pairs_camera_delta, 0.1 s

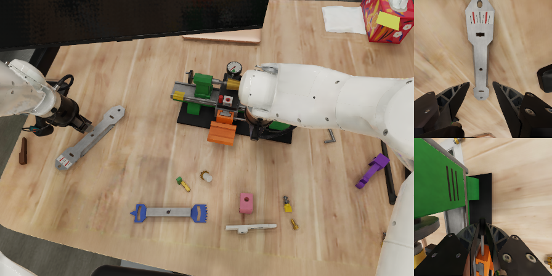R 139 -49 830, 9 19 98, -23 96 -16, 11. L -358 -44 844, 16 26 95, -80 -53 28, 48. Camera 802, 0 -47 -88

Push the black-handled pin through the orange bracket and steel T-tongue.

R: position x=-4 y=-1 z=+1 rotation rx=+0.1 ry=+0.0 rz=-0.1 grip=-11 | L: position x=+0 y=+0 z=+0 rotation rx=+0.0 ry=+0.0 rz=-0.1 grip=-1
